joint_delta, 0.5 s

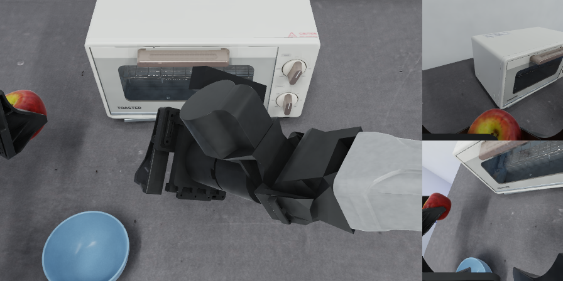R joints 56 91 57 -1 9 51, 249 73 133, 59 57 -57, 21 -79 -58, 61. L joints 15 71 37 14 46 15, 361 277 153, 81 -53 -25, -54 -84 1, 65. Camera -26 17 594, 59 -3 -81, -4 -100 0

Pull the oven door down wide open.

R434402289810629793499 L500500500500500500490
